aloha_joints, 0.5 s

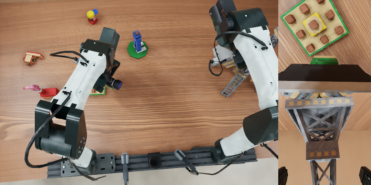R joints 9 98 97 -88 47 -87, 319 -332 247, 12 -71 -70, 99 10 7, 82. L joints -19 99 75 -64 -8 -74, 311 173 114, 9 15 -98, 83 -56 -1, 72. Camera -4 50 883, 31 -1 -95, -7 -100 -1
[-0.327, 1.727, 1.315, -1.117, -0.144, -1.284, 0.76, 0.155, 1.705, 1.692, -1.539, 0.823, -1.512, 0.87]

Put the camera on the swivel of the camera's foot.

[-0.217, 1.763, 1.405, -1.187, -0.205, -1.621, 0.59, 0.155, 1.705, 1.692, -1.539, 0.823, -1.512, 0.87]
